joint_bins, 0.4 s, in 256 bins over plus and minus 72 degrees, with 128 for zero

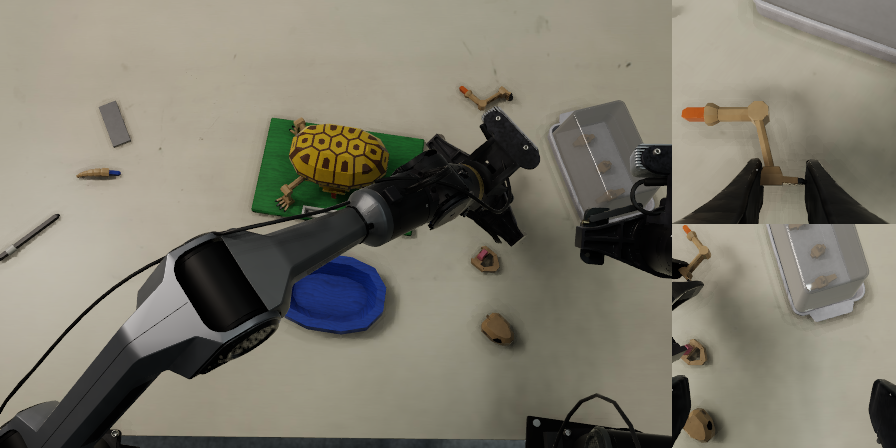R joints -6 58 -43 1 55 -3, 227 -311 196, 41 -2 -91, -6 -100 0, 99. L joints -56 139 -111 1 30 -1, 341 -201 46, 34 -47 -81, -81 -58 -1, 23. Camera 7 -7 865, 33 1 -94, 0 -100 -1

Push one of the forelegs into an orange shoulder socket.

128 128 128 128 128 128 254 137 109 150 151 108 125 34
